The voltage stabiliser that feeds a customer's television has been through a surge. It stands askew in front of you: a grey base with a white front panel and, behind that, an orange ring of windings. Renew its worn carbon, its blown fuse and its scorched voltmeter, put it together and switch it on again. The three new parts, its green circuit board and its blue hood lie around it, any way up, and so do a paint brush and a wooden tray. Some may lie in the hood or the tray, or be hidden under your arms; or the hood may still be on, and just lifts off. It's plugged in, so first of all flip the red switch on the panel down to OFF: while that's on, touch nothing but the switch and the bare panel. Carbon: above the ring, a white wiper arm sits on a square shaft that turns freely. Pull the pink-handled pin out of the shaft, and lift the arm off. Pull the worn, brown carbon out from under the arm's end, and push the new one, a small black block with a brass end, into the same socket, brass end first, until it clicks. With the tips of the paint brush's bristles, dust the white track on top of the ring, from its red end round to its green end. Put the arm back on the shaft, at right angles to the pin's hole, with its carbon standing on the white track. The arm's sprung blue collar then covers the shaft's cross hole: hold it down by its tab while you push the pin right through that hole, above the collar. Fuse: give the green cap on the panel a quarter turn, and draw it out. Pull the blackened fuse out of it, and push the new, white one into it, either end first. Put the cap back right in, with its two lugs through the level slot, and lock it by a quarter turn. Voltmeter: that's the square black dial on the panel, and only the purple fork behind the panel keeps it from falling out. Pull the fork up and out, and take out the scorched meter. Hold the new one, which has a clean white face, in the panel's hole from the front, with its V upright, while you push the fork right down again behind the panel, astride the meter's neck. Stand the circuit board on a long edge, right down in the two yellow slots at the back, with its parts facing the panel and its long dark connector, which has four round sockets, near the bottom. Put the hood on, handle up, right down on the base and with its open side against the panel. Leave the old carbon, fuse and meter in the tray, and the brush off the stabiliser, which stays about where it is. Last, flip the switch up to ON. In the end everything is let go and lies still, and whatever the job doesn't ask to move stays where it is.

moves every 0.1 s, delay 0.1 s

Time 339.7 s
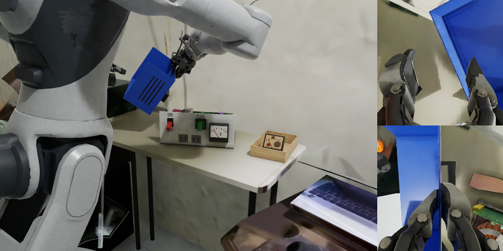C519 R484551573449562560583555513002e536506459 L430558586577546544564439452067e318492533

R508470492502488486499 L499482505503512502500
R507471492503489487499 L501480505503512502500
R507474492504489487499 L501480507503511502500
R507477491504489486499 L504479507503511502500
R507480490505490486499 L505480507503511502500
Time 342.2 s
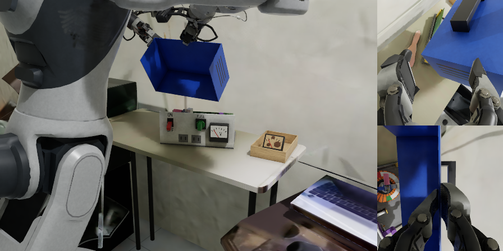C519 R497524544470562573535436568002e548484425 L473525577578558478506457410067e357457567

R510507489507496496499 L523498486501505501500
R511509488506496497499 L523499486501505501500
R512508488510493495499 L528501484501506501500
R512509489507496497499 L523500486500505500500
R513510489507497497499 L522500486500504500500
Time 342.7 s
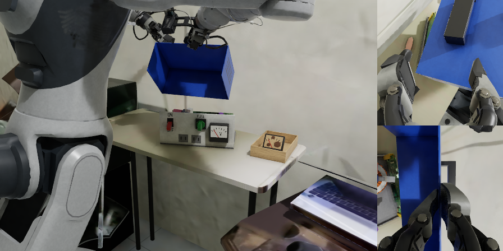C519 R502527539467553578521424561002e547486414 L486525570575560471498459409067e369455570

R513509488511493496499 L527501484501505501500
R512510489507496497499 L522500485501504500500
R516511489507497497499 L522501486501504500500
R516509489511493497499 L525502485500504501500
R515511491507496498499 L520501485500504501500
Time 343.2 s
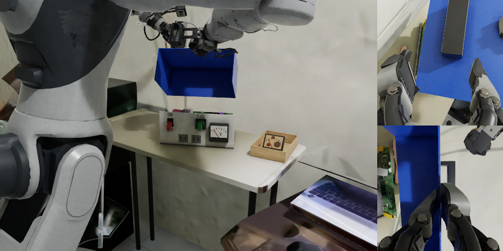C519 R506529534459541582508412547002e545487406 L497525563572561467493460409067e380454571

R515512492506498498499 L516502488500503500500
R512508492508495498499 L516502489500503500500
R514511491507496498499 L517501488
R512508494504498499499 L512500491500502500500
R506505497 L509501493
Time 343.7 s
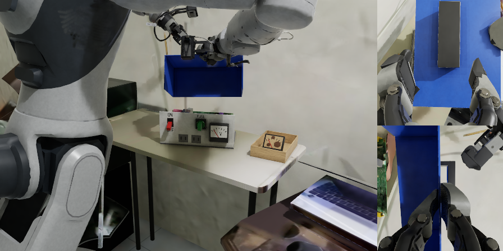C519 R511533530455533583501407538002e543488402 L504526558571561465489460409067e389454571

R504502499 L509501493501502501500
R502501500 L508501493
L507500494
L506501495
L507501495500501500500
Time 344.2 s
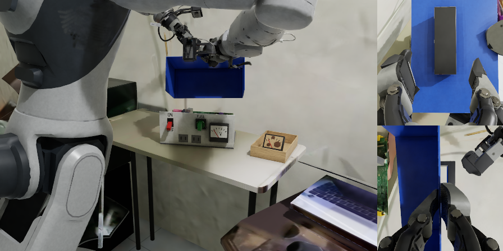C519 R512533530455533583501407538002e543488402 L508527556570562464488461409067e393455570

L507500495
L505500496
L502500497
L501500498
hold
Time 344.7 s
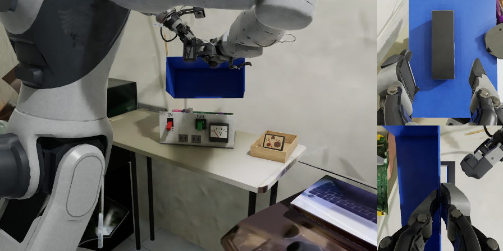C519 R512533530455533583502407538002e543488402 L510527555569562464488461409067e395455570

hold
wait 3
L506508496500501500493
L511515493501501499493
L509515493501501499495
L508512495
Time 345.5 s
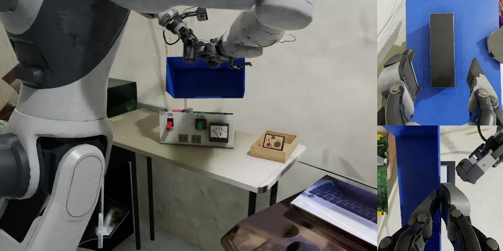C519 R512533530455533583502407538002e543488402 L513531552570562463486462409061e399457570

L508510496
L508510495
L505506497
L505504499
L505504499
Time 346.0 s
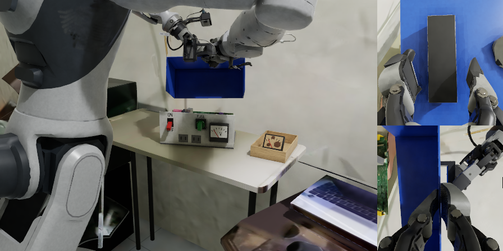C519 R512533530455533583502407538002e543488402 L516535551570562463486462409061e403459569

L505505498
L505505498
L505505498
L504503499
hold
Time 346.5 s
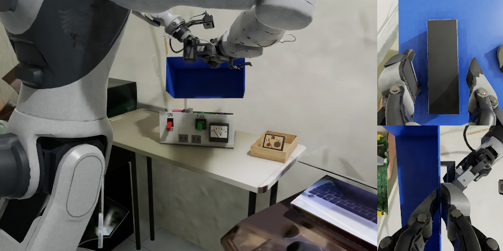C519 R512533530455533583502407538002e543488402 L518537550570562463486462409061e405461569

hold
L500500500500500500460
L500500500500500500460
L500500500500500500460
L500500501501500500462
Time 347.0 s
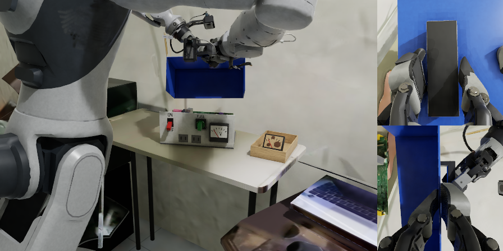C519 R512533530455533583502407538002e543488402 L518537550570562463486461409039e405461569

L500500501501500500461
L500500501501500500461
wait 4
R500500500500500500529
R500500500500500500529
R500500500500500500521
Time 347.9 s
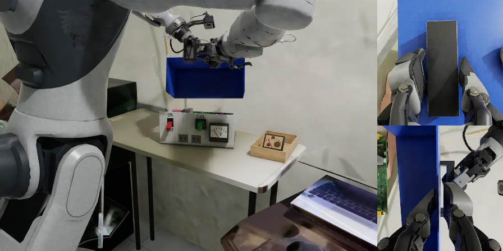C519 R512533530455533583501407537026e543488402 L518537550569563464486463408039e405461569

L500498498
L500498499
L501498499
L501498500
L501498500
L501498500
L501498500
hold
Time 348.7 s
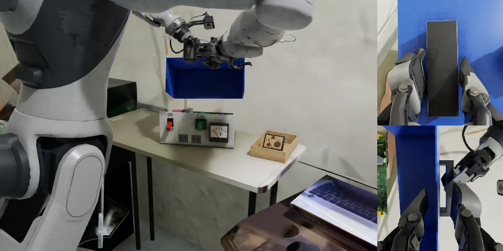C519 R512533530455533583501407537029e543488400 L518537550569562464486463408039e405461569

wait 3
R500496488
R501491477
R501494469500504503540
R501498466500508506540
R497510472499512510540
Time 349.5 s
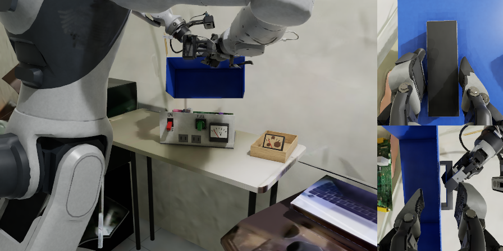C519 R512530520457530585507407536061e539486393 L518537550570562464486462408039e405460569

R495518480498514512540
R491523483498514514540 L498502498503500500490
R491522484498514514532 L496503496507501500490
R490523484498514514517 L495504494509502500490
R490522485498513513506 L495504495509502500490
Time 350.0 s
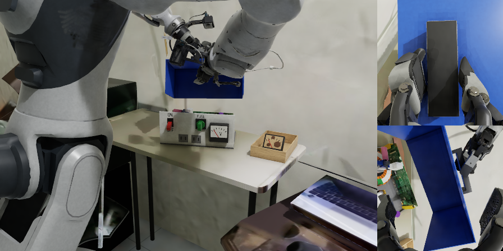C519 R509539512475523594536412531119e534484385 L517538549570564468485470406039e405459568

R490523484498513514500 L495505495509501500490
R490523485498514514500 L495505494509501499490
R488524485498513514500 L495504494509502499490
R487522485498512514500 L495504494509502500490
R490515490498507509500 L497503496505501500490
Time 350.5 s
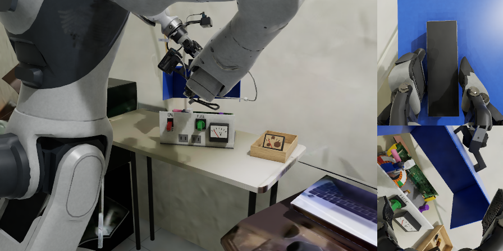C519 R506549505494520598562424519120e535486386 L515539547570568478484485403039e405455567

R491513492498506508500 L497503496505501500490
R494512492499508508500 L497503498506501500490
R492514491499507508500 L497503496506502500490
R493510495499504505500 L498502497503501500490
R495509496499504504500 L498502498503500500490
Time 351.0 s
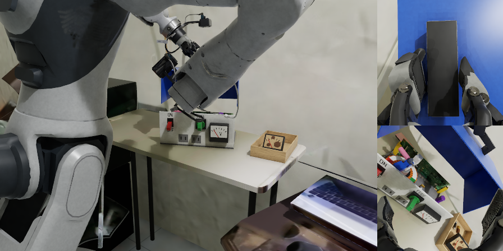C519 R503554502502521598572432513120e536490389 L514540546570569481482492402039e405453566

R497508495499504504500 L498502499503500500490
R495509495499504505500 L498502498503501500490
R497508495499504504500 L499502499504501500490
R496508496499503504500 L499502499504501500490
R497508496499504504500 L498502498503501500490
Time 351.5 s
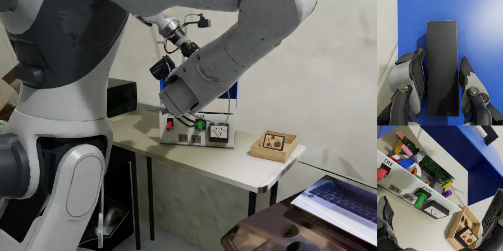C519 R502556500508521597577437507120e538493392 L514541545570570484481497402039e406452566

R497506497499503503500 L498502499
R497504498
R499502499
hold
hold
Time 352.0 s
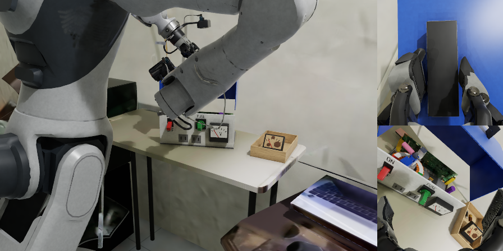C519 R501558499510522597579439506120e538494393 L513541545570570485481498402039e406453566

hold
L500507498502500499490
L500515497503499499490
L498525495
L498529497
L499530500
L499530501
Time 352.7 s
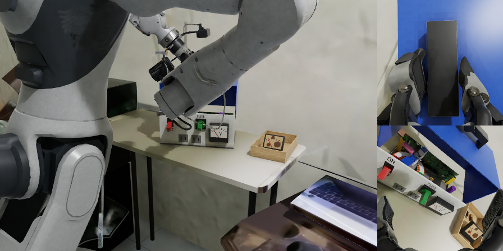C519 R501558499510522597579439506120e538494393 L513552544571570487481501402039e410457566

L499528500
L499525500
L500514500
L500513500
L500513500
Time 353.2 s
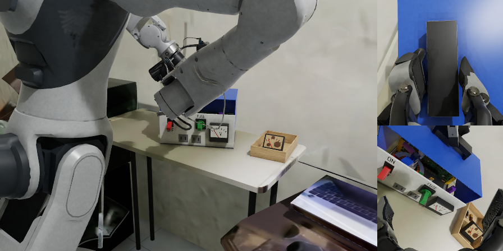C519 R501558499510522597579439506120e538494393 L513561544571570487481501402039e413464566

L499515500
L499510500e506503498
L500508500e505502497
L500507500
L500508500
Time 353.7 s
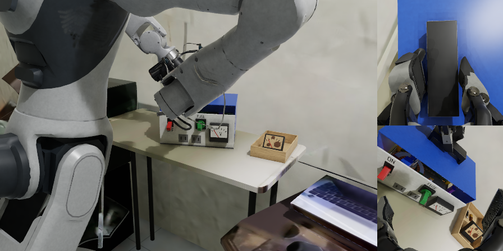C519 R501558499510522597579439506120e538494393 L513566544570570488482501402039e415466565

L499509500
L500509499
L500507500
L500504500
L500502500
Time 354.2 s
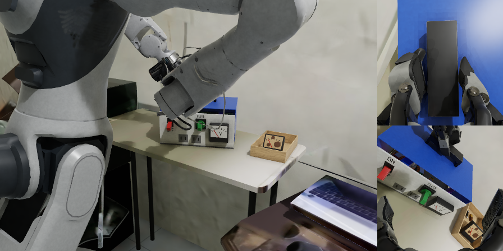C519 R501558499510522597579439506120e538494393 L513569544570570488482501402039e416468565

hold
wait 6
L500503500
L500506500
L499508499
L499509499
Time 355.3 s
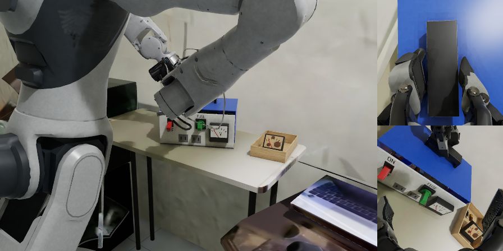C519 R501558499510522597579439506120e538494393 L513571543570570487482501402039e416469565

L499507499
L499506499
L499505499
L499506499
L499504499
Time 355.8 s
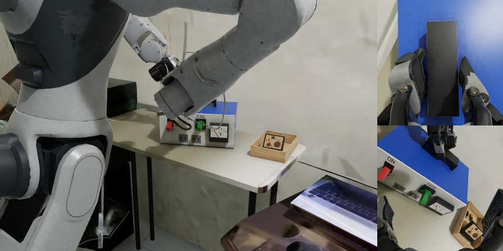C519 R501558499510522597579439506120e538494393 L513574543571570488482501402039e417471565

L499503499
L499502498
L499502498
L499502498
L499502498
L499502498
L499502498
L499502498
L499502498
L499502498
L499502498
L499502498
L499501498
L499500498501501499490
L499500498
hold
L499500499500500500517
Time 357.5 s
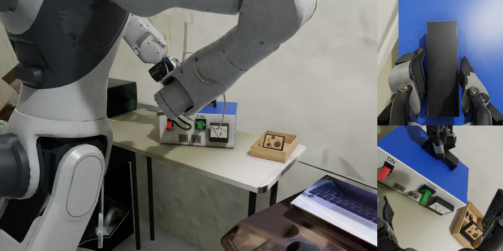C519 R501558499510522597579439506120e538494393 L513574543571569488481502402039e417472565

L499500499500500500517
L499500499500500500516
L498501500
L498501500
L498501501
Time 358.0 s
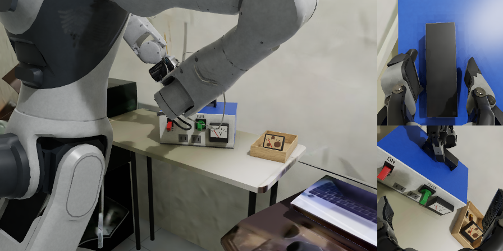C519 R501558499510522597579439506120e538495394 L513573543571569488481502402056e416471565

L499501501
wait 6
R497511501501502507460 L494493501
R495523503502504514460 L489485502
R491531504502505517460 L486478503
R490532505502506518460 L485476503
R489533505502506519460 L484475503
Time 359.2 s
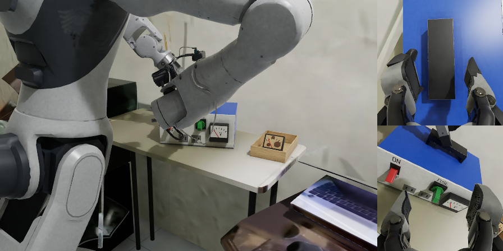C519 R500568500513522597591459497062e538504400 L508566543571569488481502402056e411465567

R489533505502506519474e487533505 L483475504
R489535506502506519490e483534502 L481472504
R490537505502506519500 L480470504
R488534511502505513500 L482474503
R488528514501503507500 L486480502e485480498
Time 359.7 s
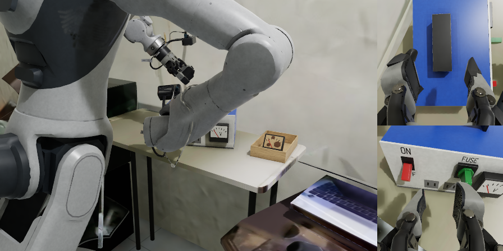C519 R495585504517523596598489486037e532519404 L499553545571569488481502402056e402454568

R488521515501501505500 L488485502e489484497
R491517512501501504500 L491487502
R494511508500501503500 L494492501
R495509507 L495493500
R496508508e491510500 L494493500
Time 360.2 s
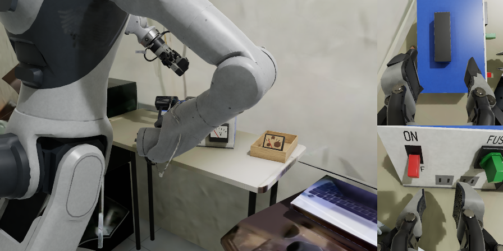C519 R491593509516524596599495484037e527527409 L496548546571569488481502402056e396449567

R496508507e490510499 L494493500
R497506505 L495495500
R498506504 L496496500
R498505505 L496496500
R498505505 L496495500
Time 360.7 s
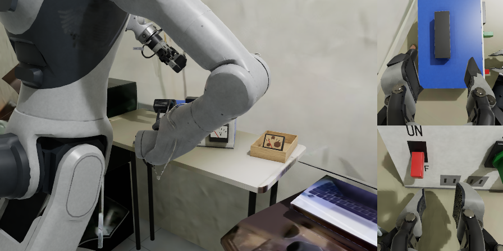C519 R489596512516524596599495484037e525531410 L494545546571569488481502402056e393447567

R497505505 L496495500
R499503503 L497497500
L498500500
Re497501496
Re497501496
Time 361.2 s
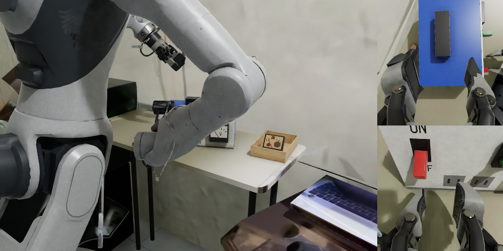C519 R488597513516524596599495485037e524532411 L493544546571569488481502402056e392446567

R501501499
hold
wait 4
R501502507
R502504515
R501498518502500501500
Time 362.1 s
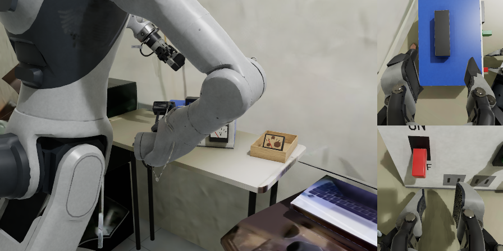C519 R488598515516524596599495484037e523532411 L493544546571569488481502402056e392446567

R501493515
R500489508
R500485504
R500484502
R500482503e502496493
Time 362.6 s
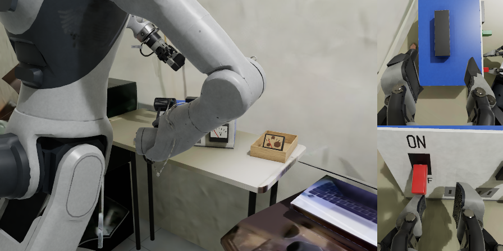C519 R489595518516524596599496484037e523533412 L493544546571569488481502402056e392446567

R500484503e500497492
R501489501
R500494501
R500495502
R500496502
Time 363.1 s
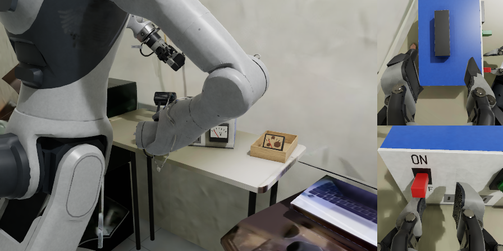C519 R489591518516524596599496484037e524531410 L493544546571569488481502402056e392446567

R500496502
R500496502
R500496502
R500496502
R500497501
R500498501
R500498501
R500498501
R500498501
R500498501
R500498501
R500498501
R500498501
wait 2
R499502496
R498505492
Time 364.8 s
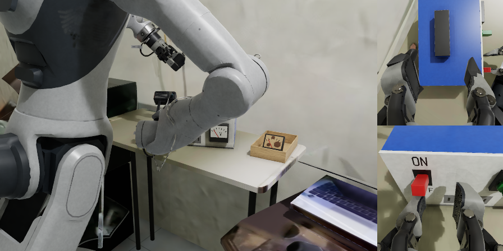C519 R489591518516523596599496484037e524531409 L493544546571569488481502402056e392446567

R497505480
R496505469
R499503466497500500500
R503502469496500500500
R505500475496500500500e502487480
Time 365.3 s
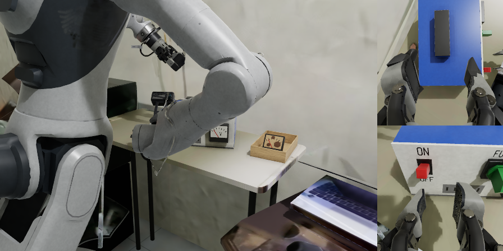C519 R488587509516520597599496484037e525528403 L493544546571569488481502402056e392446567

R504502479496500501500e500490482
R505501476496501501500
R507497473497501500500
R505501480497500500500
R502507488496500501500
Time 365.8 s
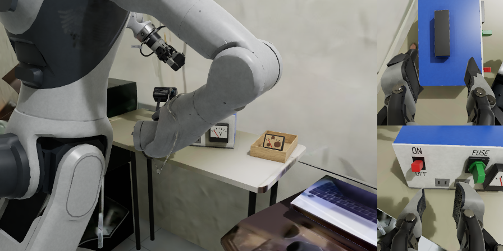C519 R491583501517520597599495484037e526522397 L493544546571569488481502402056e392446567

R499509493497500501500
R499510494497500501500
R499510494497500501500
R499510494497500501500
R499510494497500501500
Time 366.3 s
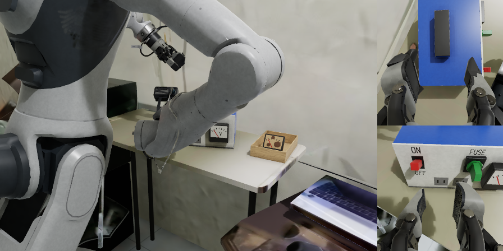C519 R491582500516520597599496484037e527521396 L493544546571569488481502402056e392446567

R500510494496500500500
R500510494496501500500
R500510495497500500500
R499509495
R499509495
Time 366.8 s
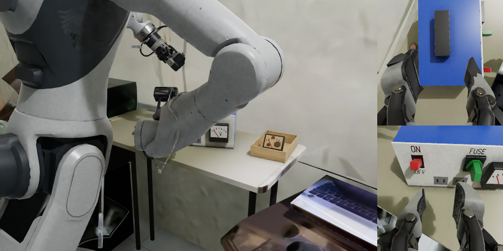C519 R491583500516520597599496484037e527521396 L493544546571569488481502402056e392446567

R499509495497500501500
R500509495497501501500
R500509495497501501500
R499509495
R499509495
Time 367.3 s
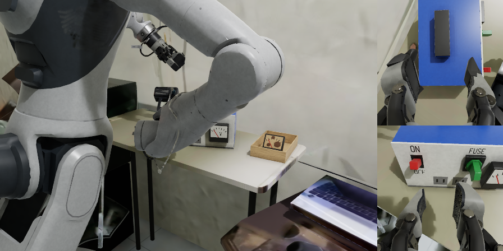C519 R491583500517521596599496484037e527521396 L493544546571569488481502402056e392446567

R499509495
R499509495
R499509495
R499509495
R499507496
R499505497
R500503498
R500502498
R500502499
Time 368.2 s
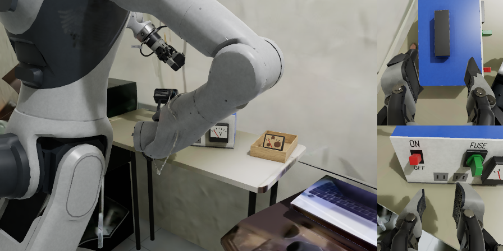C519 R491584499517522596599496484037e526521396 L493544546571569488481502402056e392446567

R500502499
R500502499
R500502499
